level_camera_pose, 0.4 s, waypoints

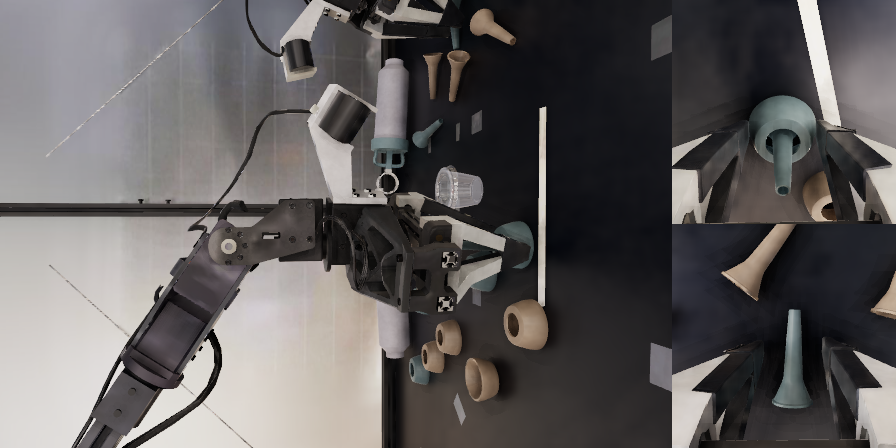R -467 181 203, -6 94 -34, -99 0 16, 32. L -343 181 -21, 0 100 1, 97 0 -25, 36. Camera 198, -99 14 -2, 14 99 0
R383545301494594466401500516032 L414545245500600501597500475036

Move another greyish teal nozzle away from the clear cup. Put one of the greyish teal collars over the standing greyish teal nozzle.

R383543300494594468401500516032 L414545245501600500597500475054
